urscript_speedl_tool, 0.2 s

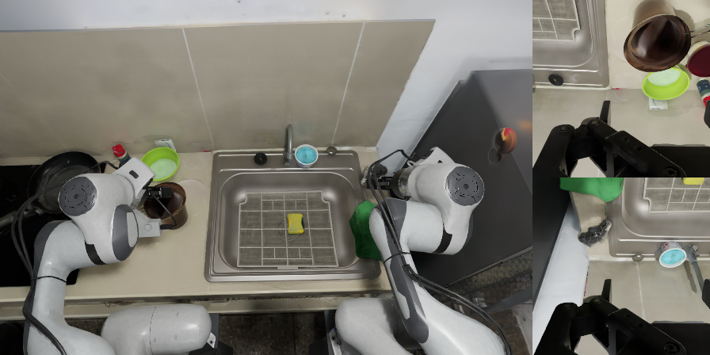R 333 801 445, -4 86 50, -100 -2 -4, 87. L -332 812 419, 1 88 47, -100 3 -4, 88. Camera 1208, -1 87 50, 100 1 0

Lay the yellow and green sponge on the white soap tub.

speedl(in_tool([0.018, 0.027, 0.047, 0.00, 0.04, 0.01]), a=5) # right
rq_move(1) # right
speedl(in_tool([-0.004, 0.014, 0.051, -0.01, 0.12, 0.00]), a=5) # left
rq_move(118) # left
